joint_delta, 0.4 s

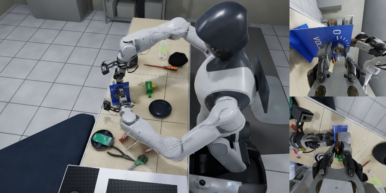R joints 34 -81 -32 -56 37 15 65, 587 -65 187, 28 13 -95, 41 -91 -1, 15. L joints 28 -64 -21 -66 -55 -14 -28, 570 -35 124, 41 -91 -1, -6 -4 100, 35. Camera 291 835 1122, 9 -64 -76, -99 -15 1

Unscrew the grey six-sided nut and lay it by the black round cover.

R500500500500500500500485 L514510484488474517487465
